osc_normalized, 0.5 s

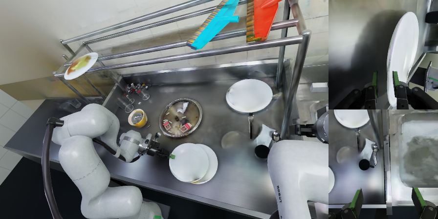R 346 -356 402, 48 1 -88, 2 -100 0, 88. L 343 271 18, 2 -81 -59, -6 -59 81, 29. Camera 0 -205 959, 53 49 -69, 30 -87 -39

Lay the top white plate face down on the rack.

[0.000, 0.000, 0.000, 0.000, 0.000, 0.000, -1.00, -0.002, -0.001, 0.001, 0.000, 0.000, 0.000, 0.33]
